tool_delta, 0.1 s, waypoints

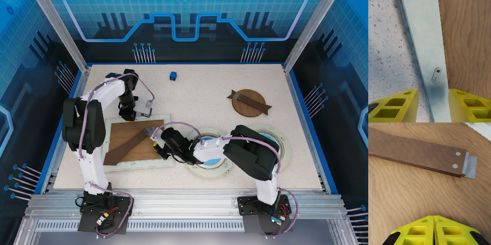R -125 813 354, -69 61 39, 49 0 87, 0. L -244 794 494, -4 100 1, -8 1 -100, 28. Camera 844, 0 87 50, 100 0 0

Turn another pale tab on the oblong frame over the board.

R470502504500490500500 L517503505497506498499
